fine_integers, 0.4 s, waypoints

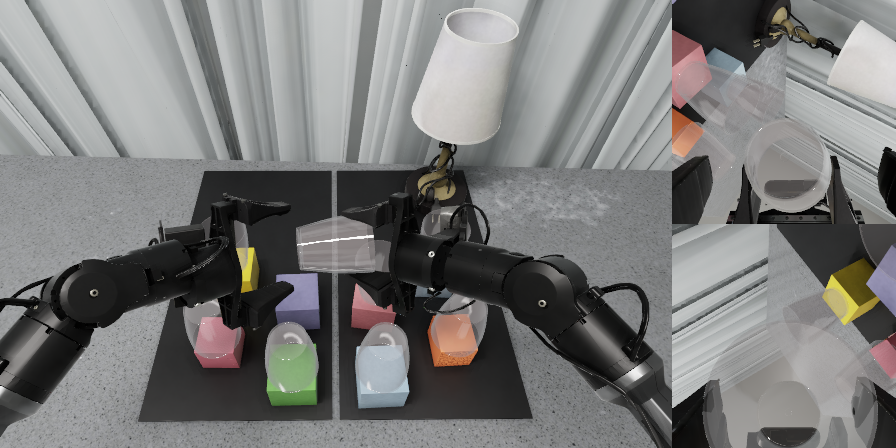R 305 -18 260, 52 75 -40, -53 -8 -84, 74. L 286 76 271, 60 -70 -37, 54 2 84, 99. Camera -22 4 699, 63 1 -77, 1 -100 0
30500,-1811,26029,-17399,9594,-1377,7406,28630,7629,27096,16411,10651,1752,9948

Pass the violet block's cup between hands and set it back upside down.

31288,-2103,26393,-17032,9873,-1404,6816,27846,7283,28318,16220,10384,1562,9952
